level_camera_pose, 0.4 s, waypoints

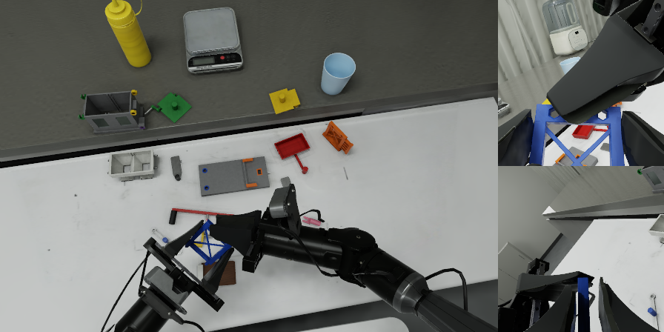R -49 542 114, -96 16 22, 27 70 67, 15. L -63 553 92, 64 1 77, 73 31 -61, 59. Camera 794, 0 92 38, 100 0 0
R488636279404516522527570567015 L484638273564501577573531439059

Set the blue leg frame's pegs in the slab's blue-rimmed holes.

R488636279404516522527569567000 L484638273564501577573531439025
